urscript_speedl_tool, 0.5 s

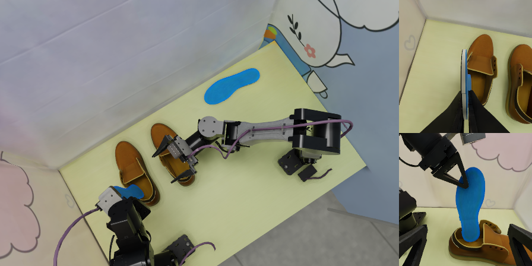R -100 828 30, -79 6 -60, -60 3 80, 89. L -217 824 -68, -39 80 46, 72 -4 69, 4. Camera 1051, 0 99 16, 100 0 0

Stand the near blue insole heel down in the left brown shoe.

speedl(in_tool([0.000, 0.000, 0.000, 0.00, 0.00, 0.00]), a=5) # right
rq_move(1) # right
speedl(in_tool([0.000, 0.001, -0.002, 0.00, 0.00, 0.00]), a=5) # left
rq_move(255) # left
